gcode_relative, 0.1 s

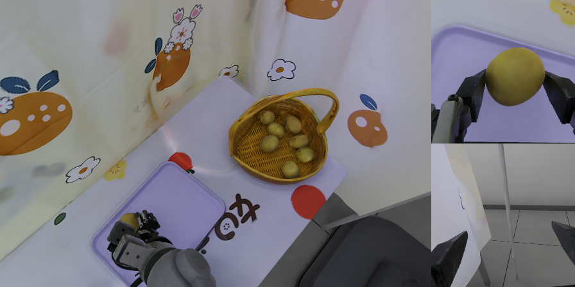R 424 -335 203, 93 26 -28, 26 -96 -1, 88. L 670 470 45, 66 9 -74, 29 -95 14, 56. Camera 449 386 753, 28 -29 -91, -72 -69 -1

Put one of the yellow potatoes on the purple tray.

T2 G91 G1 X2.5 Y6.3 Z-2.9 A0.1 B0.0 C-0.2 S39.2
